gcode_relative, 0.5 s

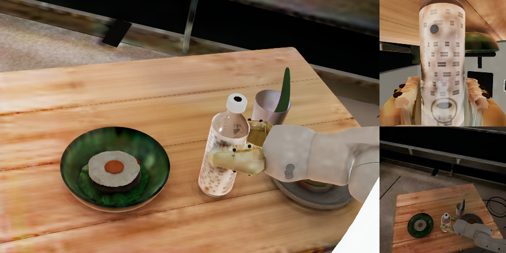R 464 -35 122, 53 81 -25, -83 55 0, 70. Camera -110 220 704, 71 -24 -67, -20 -97 13

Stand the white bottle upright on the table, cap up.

G91 G1 X0.1 Y0.7 Z-3.6 A0.0 B0.0 C0.0 S40.5
